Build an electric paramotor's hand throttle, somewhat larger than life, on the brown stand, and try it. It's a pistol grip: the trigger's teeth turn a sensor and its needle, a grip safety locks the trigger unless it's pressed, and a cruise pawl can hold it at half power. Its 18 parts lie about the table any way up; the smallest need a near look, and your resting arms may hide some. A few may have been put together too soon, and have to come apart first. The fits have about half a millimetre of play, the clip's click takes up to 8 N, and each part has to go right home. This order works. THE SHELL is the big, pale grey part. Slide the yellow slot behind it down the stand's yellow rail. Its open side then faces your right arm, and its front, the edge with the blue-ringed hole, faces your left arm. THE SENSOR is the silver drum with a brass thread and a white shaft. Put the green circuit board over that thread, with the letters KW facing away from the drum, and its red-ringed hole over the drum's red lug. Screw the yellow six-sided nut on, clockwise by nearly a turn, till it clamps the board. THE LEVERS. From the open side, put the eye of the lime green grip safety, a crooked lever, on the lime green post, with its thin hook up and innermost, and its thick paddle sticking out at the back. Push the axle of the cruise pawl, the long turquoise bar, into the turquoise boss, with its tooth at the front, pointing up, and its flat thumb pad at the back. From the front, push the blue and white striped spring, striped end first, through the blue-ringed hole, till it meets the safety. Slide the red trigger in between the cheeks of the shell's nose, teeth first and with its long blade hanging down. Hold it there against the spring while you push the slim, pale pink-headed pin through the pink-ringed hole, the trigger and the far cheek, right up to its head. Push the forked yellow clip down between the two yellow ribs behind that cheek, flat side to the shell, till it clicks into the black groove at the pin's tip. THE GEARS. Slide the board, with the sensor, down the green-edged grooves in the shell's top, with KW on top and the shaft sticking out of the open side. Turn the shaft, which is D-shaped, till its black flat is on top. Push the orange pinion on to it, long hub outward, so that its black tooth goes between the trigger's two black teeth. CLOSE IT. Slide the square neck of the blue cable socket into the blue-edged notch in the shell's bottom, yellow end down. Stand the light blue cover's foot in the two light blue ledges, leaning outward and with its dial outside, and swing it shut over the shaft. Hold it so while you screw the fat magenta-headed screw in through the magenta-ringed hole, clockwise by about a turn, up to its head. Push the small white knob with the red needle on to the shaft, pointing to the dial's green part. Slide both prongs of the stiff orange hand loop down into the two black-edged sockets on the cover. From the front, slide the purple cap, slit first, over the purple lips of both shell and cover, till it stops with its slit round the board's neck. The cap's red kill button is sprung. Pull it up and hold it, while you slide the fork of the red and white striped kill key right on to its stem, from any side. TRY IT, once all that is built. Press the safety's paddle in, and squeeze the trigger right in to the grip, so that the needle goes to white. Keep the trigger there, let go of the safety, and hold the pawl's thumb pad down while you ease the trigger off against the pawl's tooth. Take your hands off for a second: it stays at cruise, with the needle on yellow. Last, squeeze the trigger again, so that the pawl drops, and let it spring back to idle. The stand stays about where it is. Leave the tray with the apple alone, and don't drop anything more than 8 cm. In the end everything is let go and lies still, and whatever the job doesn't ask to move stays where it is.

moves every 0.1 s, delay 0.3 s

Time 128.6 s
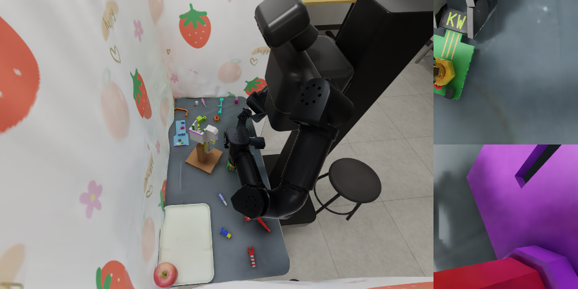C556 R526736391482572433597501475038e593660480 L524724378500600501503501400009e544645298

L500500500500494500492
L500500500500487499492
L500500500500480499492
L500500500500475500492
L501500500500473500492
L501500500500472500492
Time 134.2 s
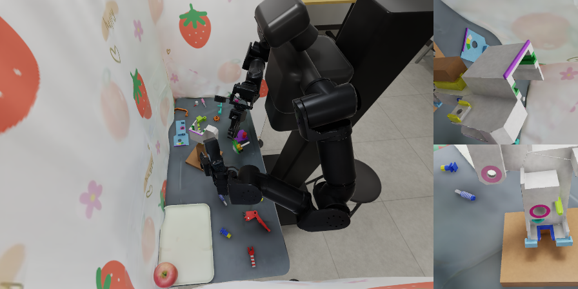C556 R520692392477577440539564566038e562655505 L491686366470553579593500536024e591657306

R499491499501495505490e497499501
R498489498500495505490
R498489498500494505490
R498490499501494505490
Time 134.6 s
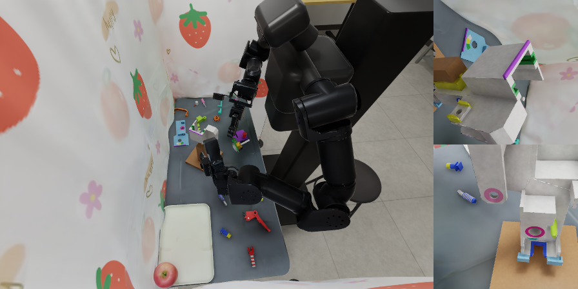C556 R519688392476577441528564571038e559654506 L491686366470553579593500536024e591657306

R498492498500496504490
R499495498
R501497498
R501497498
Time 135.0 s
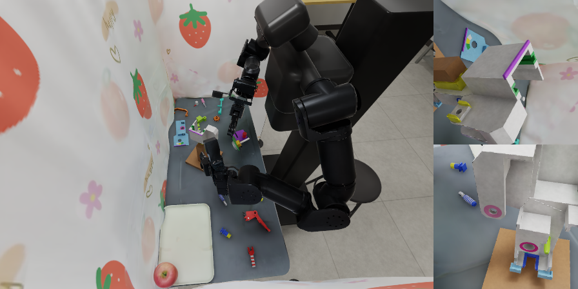C556 R518685392475576440519564574038e557653506 L491686366470553579593500535024e591657306

R501497498
R501497498
R501498499
hold
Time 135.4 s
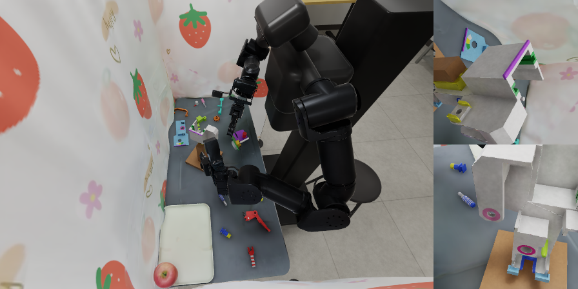C556 R518685392474576440518564574038e556653506 L491686366470553579593500535024e591657306

R499492500502494505490
R497485500504489510490
R493480500505487513490
R493480500505487514490
